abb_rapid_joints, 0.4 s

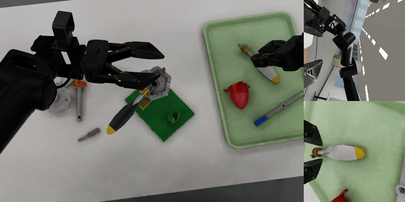R joints -45 -49 54 -76 133 -47 -27, 569 -282 36, 39 40 -83, -60 80 11, 28. L joints -59 36 -83 -64 83 -8 -78, 464 5 279, -24 -96 14, -92 27 28, 48. Camera 151 55 1082, 28 -3 -96, -10 -99 0
T_ROB_R: MoveAbsJ [-45.3,-48.6,54.4,-75.6,132.9,-46.5,-26.5], vmax, fine, tool0;
T_ROB_R: g_MoveTo 28.3;
T_ROB_L: MoveAbsJ [-59.1,36.0,-83.4,-63.7,83.4,-7.6,-78.5], vmax, fine, tool0;
T_ROB_L: g_MoveTo 48.0;

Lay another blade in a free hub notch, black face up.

T_ROB_R: MoveAbsJ [-45.4,-46.5,55.1,-72.2,134.0,-44.5,-27.3], vmax, fine, tool0;
T_ROB_R: g_MoveTo 27.7;
T_ROB_L: g_MoveTo 49.1;
